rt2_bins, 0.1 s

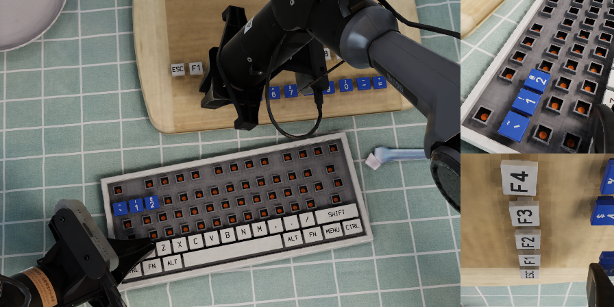R 369 35 57, -5 49 -87, -100 -6 2, 14. L 192 122 31, 45 -69 -57, -84 -54 -1, 0. Camera 12 5 872, 33 1 -94, -3 -100 -3

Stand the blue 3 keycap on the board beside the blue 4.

0 128 128 123 128 128 128 255 128 128 128 129 128 128 255
